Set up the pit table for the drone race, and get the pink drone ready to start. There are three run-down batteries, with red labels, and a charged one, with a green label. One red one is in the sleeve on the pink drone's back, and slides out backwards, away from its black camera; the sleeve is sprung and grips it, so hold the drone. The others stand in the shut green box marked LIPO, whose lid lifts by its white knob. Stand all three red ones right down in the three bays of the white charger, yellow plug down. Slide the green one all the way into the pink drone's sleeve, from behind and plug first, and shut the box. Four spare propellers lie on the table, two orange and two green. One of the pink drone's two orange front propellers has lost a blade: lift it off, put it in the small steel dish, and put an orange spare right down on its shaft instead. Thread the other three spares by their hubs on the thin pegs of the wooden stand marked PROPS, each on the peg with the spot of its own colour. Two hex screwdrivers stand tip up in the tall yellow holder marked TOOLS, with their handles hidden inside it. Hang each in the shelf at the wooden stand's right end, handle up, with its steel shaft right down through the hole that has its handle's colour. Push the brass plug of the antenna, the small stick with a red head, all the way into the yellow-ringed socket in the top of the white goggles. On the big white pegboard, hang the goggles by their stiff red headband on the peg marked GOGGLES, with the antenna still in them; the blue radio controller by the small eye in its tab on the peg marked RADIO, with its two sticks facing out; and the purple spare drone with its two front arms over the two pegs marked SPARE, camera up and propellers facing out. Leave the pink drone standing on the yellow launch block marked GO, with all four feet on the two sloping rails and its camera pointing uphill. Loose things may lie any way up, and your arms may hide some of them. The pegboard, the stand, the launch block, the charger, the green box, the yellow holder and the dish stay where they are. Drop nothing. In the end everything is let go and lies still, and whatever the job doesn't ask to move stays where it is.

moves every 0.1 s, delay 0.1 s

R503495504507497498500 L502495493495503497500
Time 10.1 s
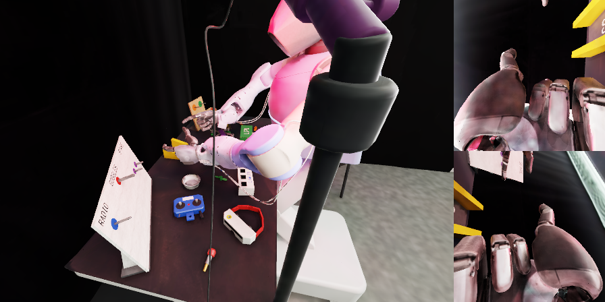C534 R455609480443498418569445454094e557566550 L445611442458498591427561468098e527567351

R505491508514493495500 L504490486489506495500
R505489512516493494500 L503487482487506495500
R506489510516492494500 L504488483488506495500
R506489510516492494500 L504488483488506495500
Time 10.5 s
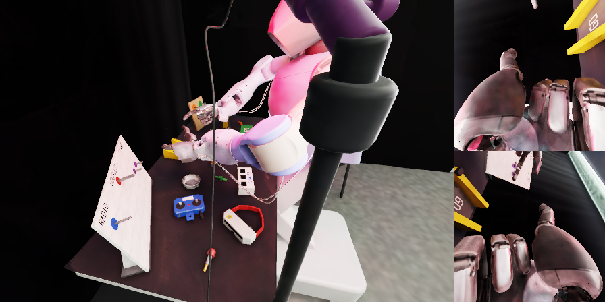C534 R458606483452519414570450450094e558558554 L446607436466515593429560464098e528558345

R506489510516492495500 L504488483487506494500
R506489510515492495500 L504488483488506494500
R506490510515492494500 L505488483488506495500
R506490510516492494500 L505488483488506495500
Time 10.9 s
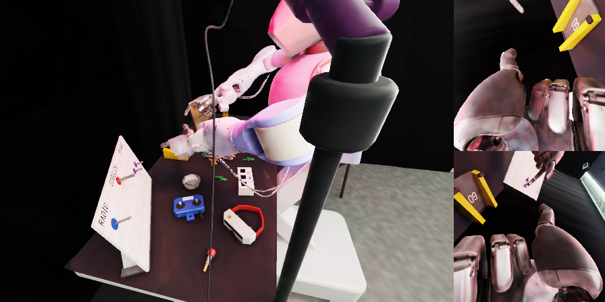C534 R460601488465543417573456447094e560547557 L448602429477535591430559459098e530547340

R506489510516492494500 L504488483488506494500
R506489509516492494500 L504488483487506494500
R506489509516492495500 L505488484487506494500
R506489509516492495500 L505488484488507494500
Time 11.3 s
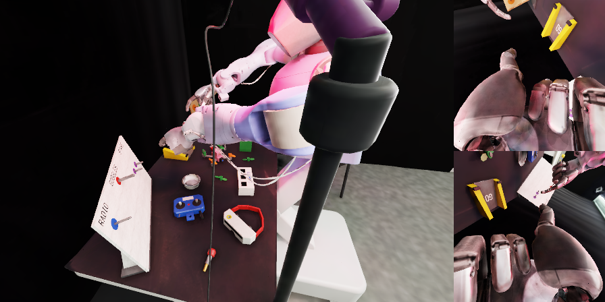C534 R463596492480565426576463446094e561538558 L450597422489553584432557455098e532539336

R506490509516492494500 L504488484488507495500
R506490509516492494500 L504488483488506495500
R506489510516492494500 L505488484488506494500e500476502
R506489510516492495500e494472491 L504489484488506494500e498462508
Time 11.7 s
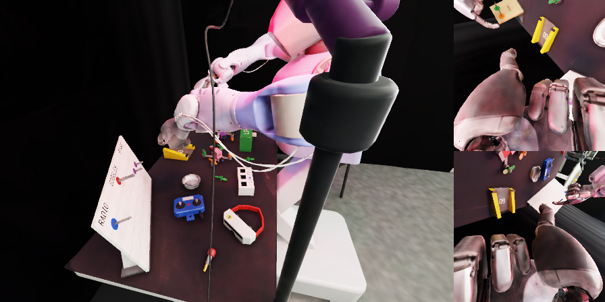C534 R466591496496583445580470448094e559528556 L453592415504570572432555451098e533529337

R506490509516493495500e493468488 L504487484487506495500
R506489509516492494500 L504486484487507495500
R506489509516492494500 L504487485488507495500
R506490510516492494500 L504488485488506495500
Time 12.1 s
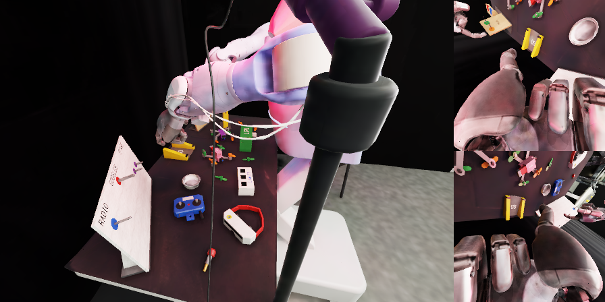C534 R468586500509594467583475451094e557517550 L455587408517581556432551448098e532513343

R506490509516492494500e493469480 L504488484487506494500e500463524
R505489509516492495500e494465476 L504487484487507494500e500466525
R505488509516492495500 L504487485488507495500
R506490510516492494500 L505488485488506495500
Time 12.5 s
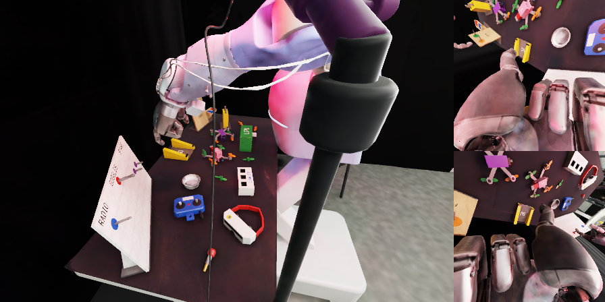C534 R471582504519598492587479456094e554506542 L457582401529588538431547445098e532500352

R506490510516492494500e495475475 L505489484487506494500e500477525
R506489509516492494500e496472471 L504488485487507494500e500479527
R506488509516492494500 L504488485488507494500
R506489510516492494500 L505489485488506494500
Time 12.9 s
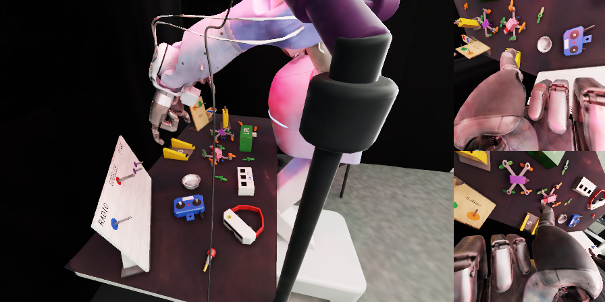C534 R474577508527594518590481462094e553497532 L459577394540590518429543444098e532493362

R506490509516492495500e498480472 L505489484487506495500e501485526
R506490509516492495500e499479468 L505489484487507495500e501484529
R506489509517492494500 L505488485488507494500
R504494505509496496500 L503493492493504496500
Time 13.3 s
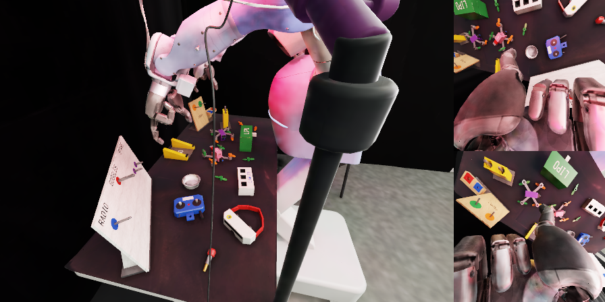C534 R476573511531586541593482468094e552492525 L461573388547588499427539443098e532489369

R501498501 L500499499e500497507
hold
hold
hold
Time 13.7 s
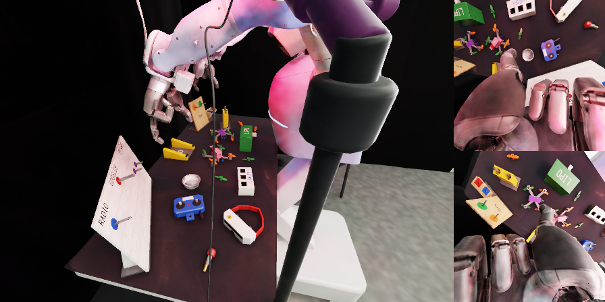C534 R476573512531585542593482468094e552491523 L461573388548588497427538443098e532489371

hold
R501505500499499501500 L503503503503497498493
R503511500499497501500 L506507507507494495493
R503513500498496501500 L507509508508494494500e496500512
R502508499e502497497 L504505505504496496500e498496519
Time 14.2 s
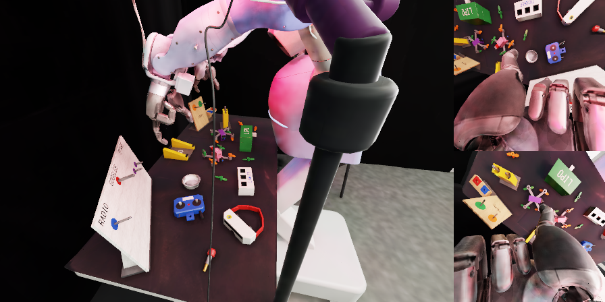C534 R477577512529586542594482472094e553492524 L463575391553584509434548442092e531489372

R502507499499498501495e502496496 L504504506504496496500
R502509499499497502495 L506507508507495494500
R503512500498497501500 L507509508507494494500e495502513
R502508499 L504505504504496497500e498498519
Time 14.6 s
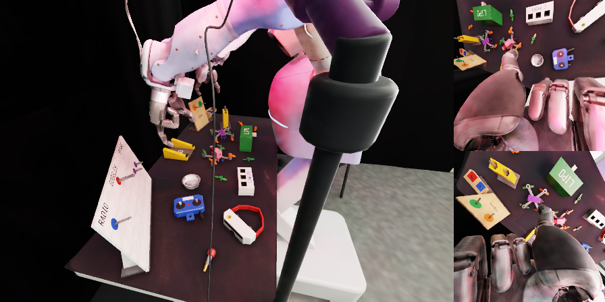C534 R478580512526587541595483475090e553492525 L465577394558579520442557442092e530490376

R501508499498498501500 L504505505504497496494
R502511499498497502500 L506507508507495494494
R503512499498496501500 L507509508507494494500e494504510
R502507499 L504505504504496496500e497501515
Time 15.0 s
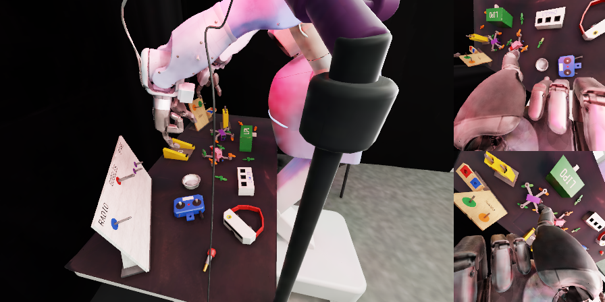C534 R479584511523589540597483480090e553493527 L467580397562572531451566444085e528491380

R502508500498498501494 L504505506504497496500
R502511500498497501494 L506507508507495495500
R503512499498497501500 L508509508507494494500
R502507499 L505505504504496496500e496503507
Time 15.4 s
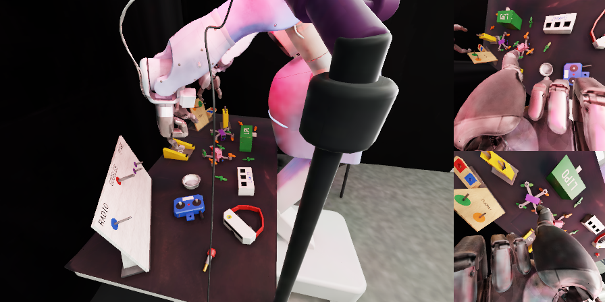C534 R480588511521590539597484484083e554494529 L469583400564565541459574447085e526492382

R502508499498498501500 L504505505505496496495e496503508
R502511499498497501500 L506507509507495495495
R503513499498497501500 L507509508507494494500
R502508499 L504505505504496496500
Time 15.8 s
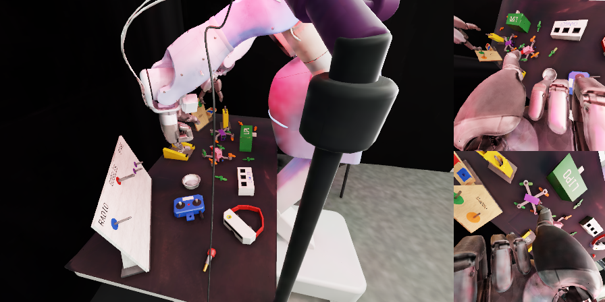C534 R481592511518591537598485488083e554495531 L471585403564557551468581451080e524494383

R502507500498498501495 L505505505504496496500
R502510499498496501495 L506507507507495494500
R503513499498496501500 L508509508508494493500
R502508499 L505506505504496496500
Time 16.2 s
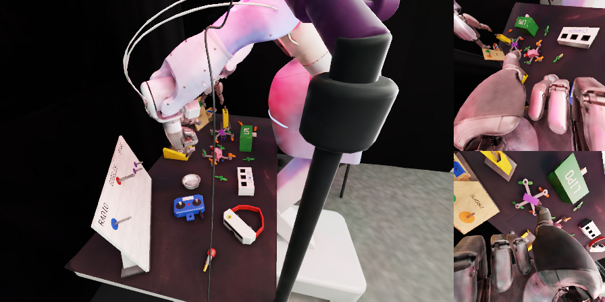C534 R483596511516592536599486493078e554497533 L474588406564546561478588457080e522497381

R502507499499498501500 L505506505504496496494
R503510499498497501500 L506507508507495495494
R504513499497497501500 L507508508508494494500
R502508499 L504505505505496496500
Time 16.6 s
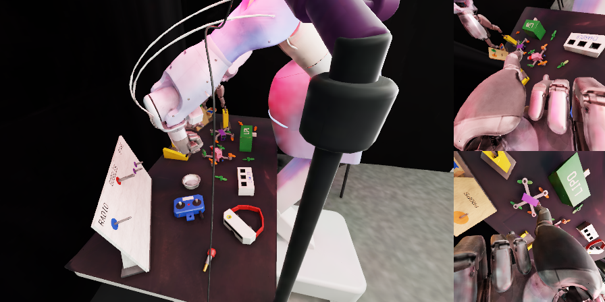C534 R484600510513593534599487497078e553499535 L476591409562536570488592464074e521500379

R502507499499498501494 L505506505504497496500
R502510499498496501494 L506507508506495494500
R503513499498496501500 L508509508508494493500
R502508499 L505505505505496496500
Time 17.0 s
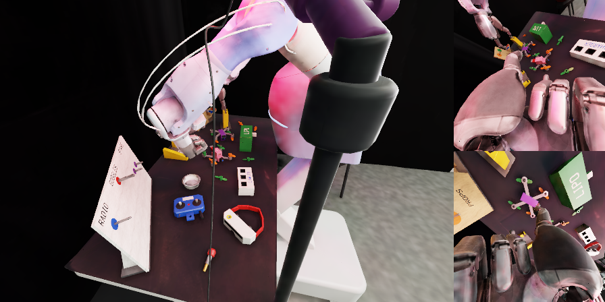C534 R485604510511594532599488501072e553501537 L478594412559525577497596472074e519503377

R502507500498498501500 L504505505505496496495
R502510499498497501500 L506507508506495495495
R503512499498497501500 L508509508507494494500
R502508499 L504505505505496496500e499508488
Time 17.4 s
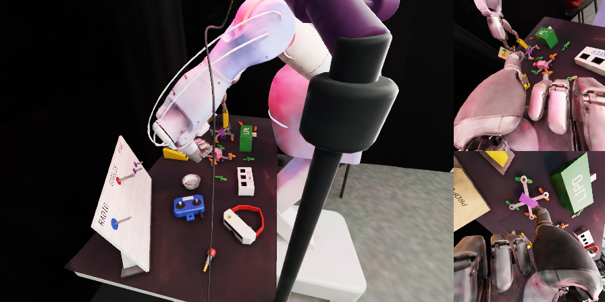C534 R486608510508595530599490505072e553502538 L480596414555515582505598479069e518506375

R502508499498498501495 L504505505505496496500e499509487
R503510499498497501495 L506507508507494495500
R504512499498497501500 L507509509508494494500
R502508499 L504506505504496496500
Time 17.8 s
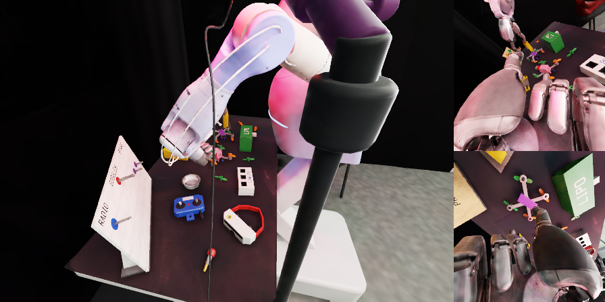C534 R487612510506596528599491509067e552504539 L482599417550503587513599489069e517510371

R502508499498498501500 L505505505504496496494
R502510499498496501500 L506507508507495495494e499513486
R503512499498496501500 L507509509508494494500e499517484
R502507499 L505506504504496496500
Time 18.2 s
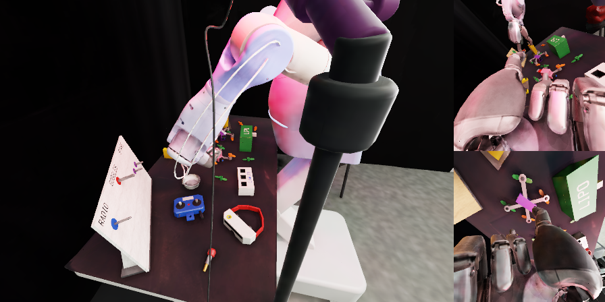C534 R488616509504596526599492514067e552507540 L485602420543491590521598500063e516515367

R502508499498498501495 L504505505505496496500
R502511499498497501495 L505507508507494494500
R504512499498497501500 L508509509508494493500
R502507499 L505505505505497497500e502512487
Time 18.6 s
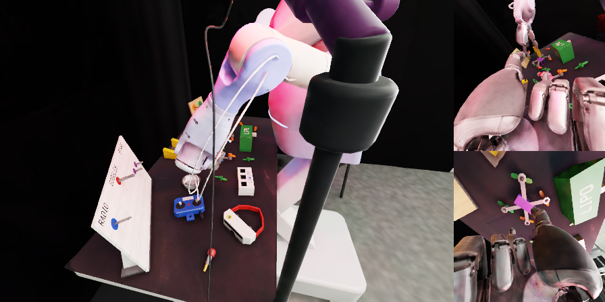C534 R489620509502597524598494518062e551509542 L487605423535480591528596511063e516520364

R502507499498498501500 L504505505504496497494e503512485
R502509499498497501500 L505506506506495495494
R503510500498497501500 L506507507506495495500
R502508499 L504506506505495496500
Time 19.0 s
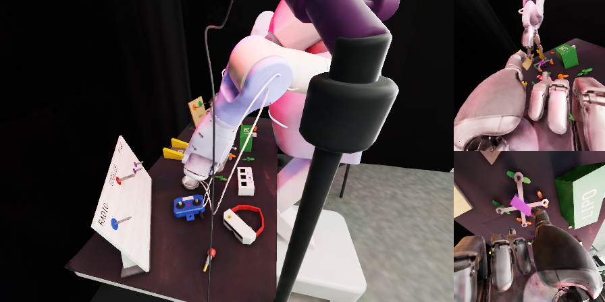C534 R490623509500598522598496521062e551511542 L489607426528472592532593519057e516526361

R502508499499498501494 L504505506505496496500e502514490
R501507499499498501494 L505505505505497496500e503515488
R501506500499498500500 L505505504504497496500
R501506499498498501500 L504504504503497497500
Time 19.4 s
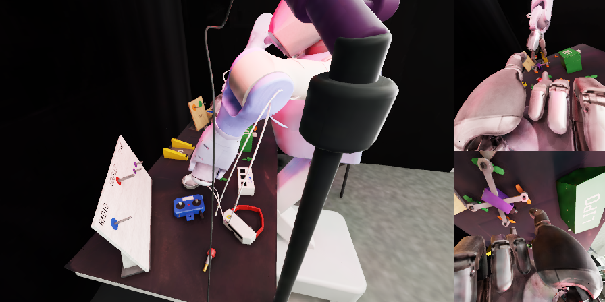C534 R491627509498598520597497524055e550513543 L491609428521464591536589527057e516531358

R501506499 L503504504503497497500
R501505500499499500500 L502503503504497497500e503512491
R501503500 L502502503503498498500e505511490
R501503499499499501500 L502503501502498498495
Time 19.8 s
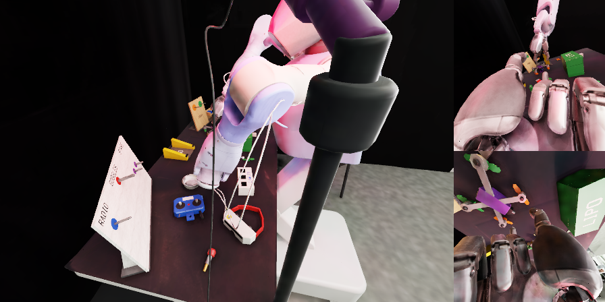C534 R491628509498598519597497525055e550514543 L491610429516459590538587533057e517534356

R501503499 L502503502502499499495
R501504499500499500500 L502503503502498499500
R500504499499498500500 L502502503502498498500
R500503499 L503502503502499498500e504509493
